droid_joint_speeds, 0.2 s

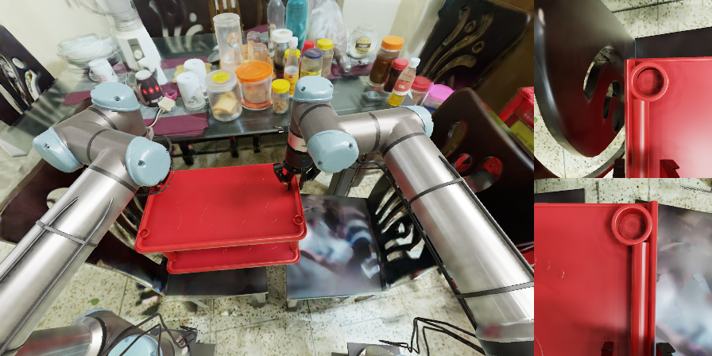R joints 104 -87 83 -84 -86 186, 450 -61 354, -5 5 -100, 14 -99 -6, 34. L joints 72 -100 93 -77 -81 -206, 421 373 359, -6 18 -98, 13 -97 -18, 28. Camera 61 -20 909, 60 6 -80, 6 -100 -3

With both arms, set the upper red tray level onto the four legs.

[-0.01, 0.07, -0.48, 0.41, 0.00, -0.01, 0.61, -0.03, 0.09, -0.48, 0.40, 0.00, -0.03, 0.68]
